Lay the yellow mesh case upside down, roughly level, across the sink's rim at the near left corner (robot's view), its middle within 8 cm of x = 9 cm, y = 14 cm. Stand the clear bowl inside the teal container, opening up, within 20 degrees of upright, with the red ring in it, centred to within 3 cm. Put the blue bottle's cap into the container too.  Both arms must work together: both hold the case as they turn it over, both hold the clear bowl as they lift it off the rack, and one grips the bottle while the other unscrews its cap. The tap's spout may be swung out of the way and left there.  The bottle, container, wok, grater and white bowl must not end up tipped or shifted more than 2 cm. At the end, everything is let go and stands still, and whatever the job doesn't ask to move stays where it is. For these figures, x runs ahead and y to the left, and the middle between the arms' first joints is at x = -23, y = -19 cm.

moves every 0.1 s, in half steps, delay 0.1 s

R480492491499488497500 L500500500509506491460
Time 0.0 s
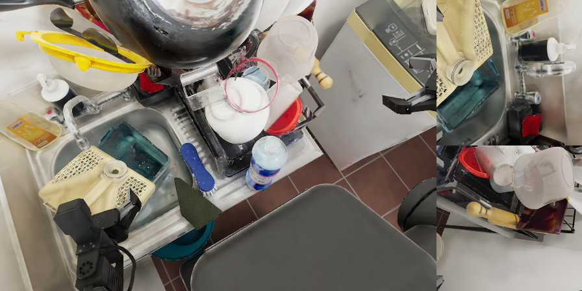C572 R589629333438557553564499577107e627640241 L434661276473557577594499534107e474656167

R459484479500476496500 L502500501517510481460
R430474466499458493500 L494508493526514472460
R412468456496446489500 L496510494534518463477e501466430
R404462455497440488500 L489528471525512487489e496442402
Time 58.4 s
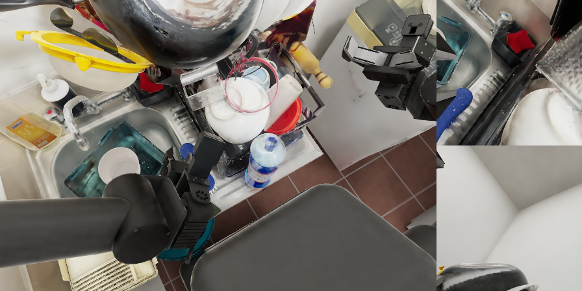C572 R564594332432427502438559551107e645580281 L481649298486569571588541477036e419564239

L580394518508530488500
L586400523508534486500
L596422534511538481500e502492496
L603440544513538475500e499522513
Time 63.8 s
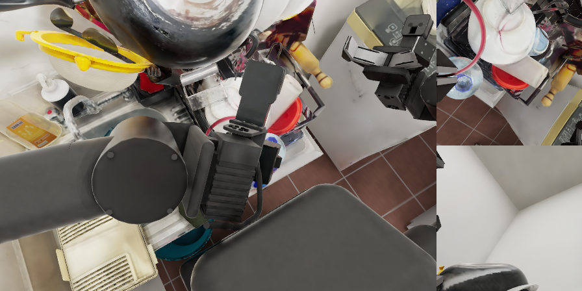C572 R564594332432427502438559551107e645580281 L513623290522588543596488475006e421563241

L401580467482444520495
L399584476487446520495
L399584485491448520495
L401586501499454517495
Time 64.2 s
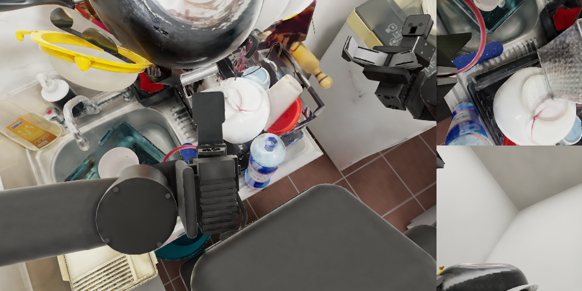C572 R564594332432427502438559551107e645580281 L492638287491592538599503516006e417569238

L403586511506458516495
L402588522511460516495e497522503
L407590531515466515495e506520511
L406586539519468517495
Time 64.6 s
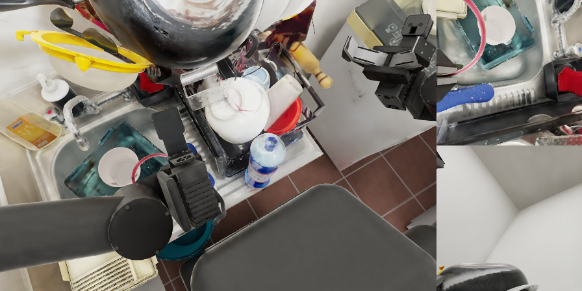C572 R564594332432427502438559551107e645580281 L472654293470586542589510544006e416577238

L407590537518468514495
L411594537515468511495
L413596538512468508495e518554523
L417600537508468501495e518556519
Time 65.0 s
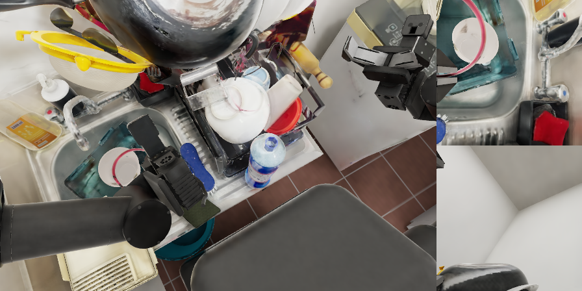C572 R564594332432427502438559551107e645580281 L453671303453577544576508565006e418587242

L421598539507468499495
L424598538504468495495
L428598538502470495495
L447572531502478495495
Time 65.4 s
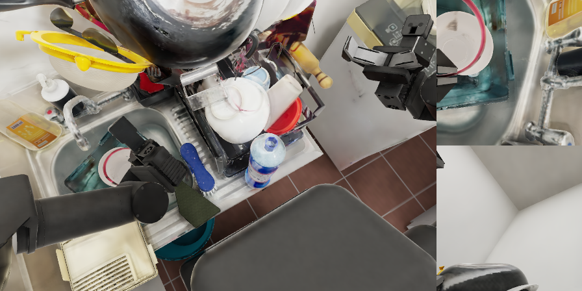C572 R564594332432427502438559551107e645580281 L437690312446576536559504580006e421598244

L468552518502484496495
L487526509501492498495
L498510504
hold
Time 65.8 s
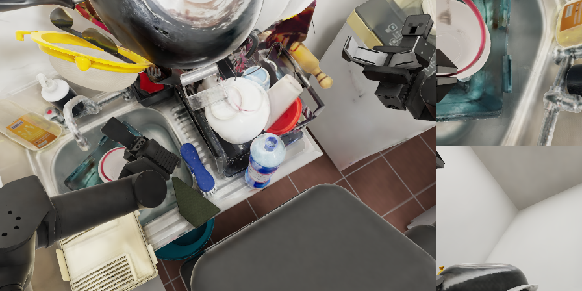C572 R564594332432427502438559551107e645580281 L433697314445577533554503584006e423604244

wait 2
L494514504502502501495
L484526506504502500495
L479534504504502502495
L477536503502504501495
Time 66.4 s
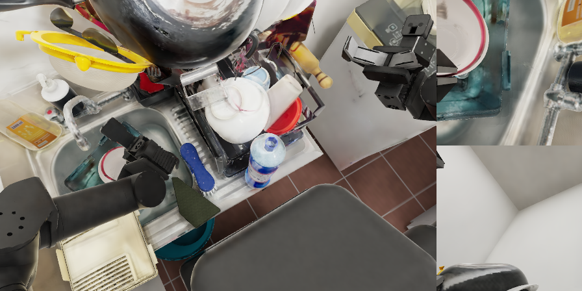C572 R564594332432427502438559551107e645580281 L430700316446576536555500584006e423606244

L479534502502504501495
L479530502
L487520499501502503525
L495508498500500500525e499512493
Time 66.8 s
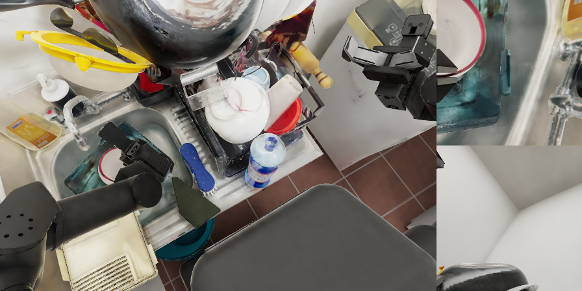C572 R564594332432427502438559551107e645580281 L427706317446575538557499582010e423609243

L499502497500500500519
L496500498
hold
hold
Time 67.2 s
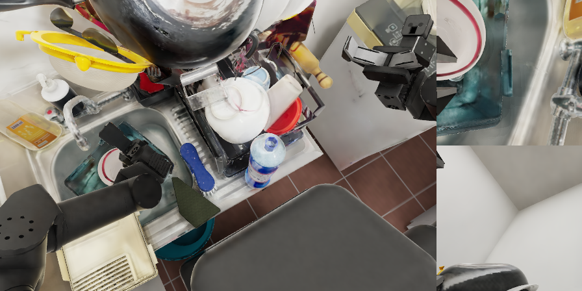C572 R564594332432427502438559551107e645580281 L427706316446575538557499582029e423610242

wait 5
L515484496
L532466492
L549448489500504500530
L552436486499506502530
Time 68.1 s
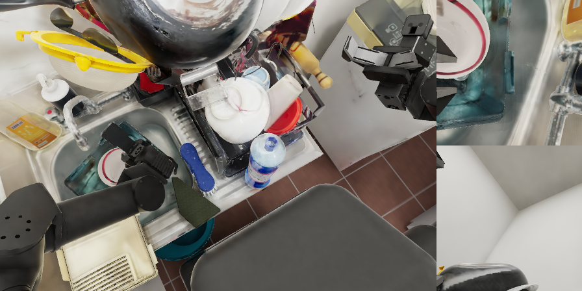C572 R564594332432427502438559551107e645580281 L432700314446575537557500582040e423607243

L556424468494516508520
L559416452492526514505
L556414444491530516500e485434500
L552414442490530517500
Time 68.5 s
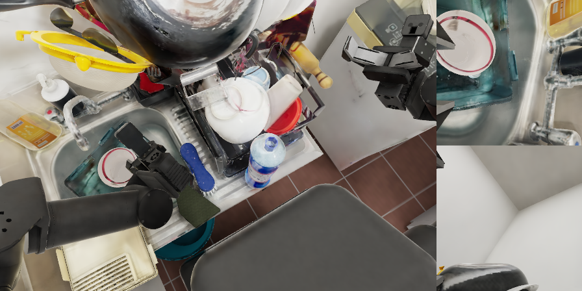C572 R564594332432427502438559551107e645580281 L444685305445573541568510573059e421597244

L539436458492524514500
L528456473494518508500
L512476488498508504500e511464514
L505490498e511476514
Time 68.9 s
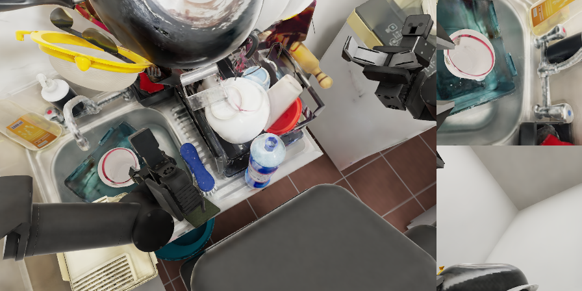C572 R564594332432427502438559551107e645580281 L450675298446571545575518564059e420589245

L501496503
hold
hold
hold
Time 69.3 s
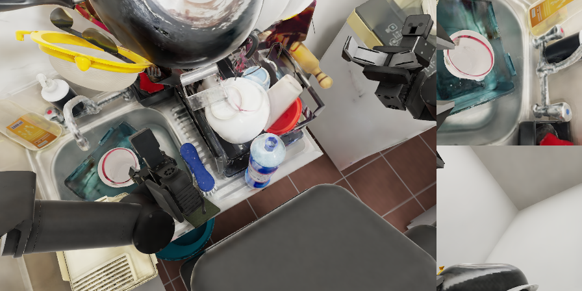C572 R564594332432427502438559551107e645580281 L450675298445571545575518563059e421587246

hold
hold
hold
hold
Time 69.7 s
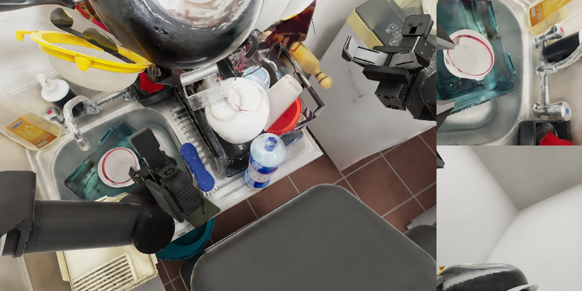C572 R564594332432427502438559551107e645580281 L450675298445571545575518563059e421586246

hold
hold
hold
hold
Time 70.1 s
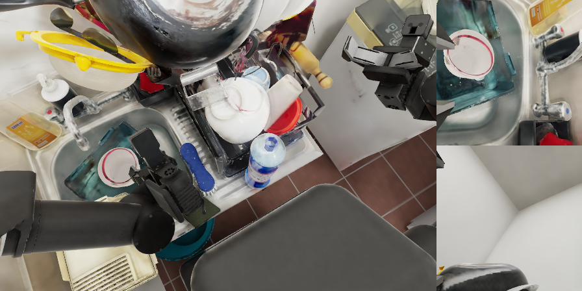C572 R564594332432427502438559551107e645580281 L450675298445571545575518563059e421586246

hold
hold
hold
hold
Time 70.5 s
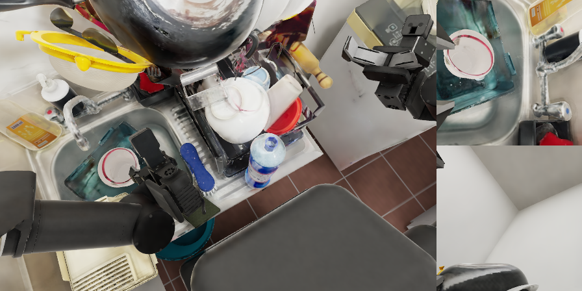C572 R564594332432427502438559551107e645580281 L450675298445571545575518563059e421586246

done
